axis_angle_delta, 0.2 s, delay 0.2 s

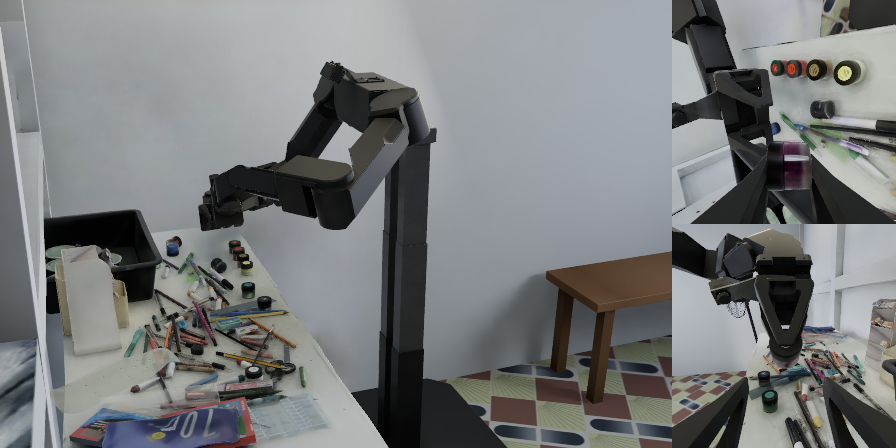R 512 17 147, 7 98 20, 100 -7 -5, 59. L 517 78 167, -6 -74 -67, 1 67 -74, 29. Base. Camera 838 1851 806, -30 -89 -34, -95 32 0

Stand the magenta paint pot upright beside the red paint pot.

right position: 0.1 1.6 0.4; rotation: 0.87 0.39 0.31 0.2; gripper: 6.0
left position: -0.4 -1.3 -0.9; rotation: -0.22 0.89 -0.40 1.0; gripper: 1.9
base: 0.0 0.0 0.0
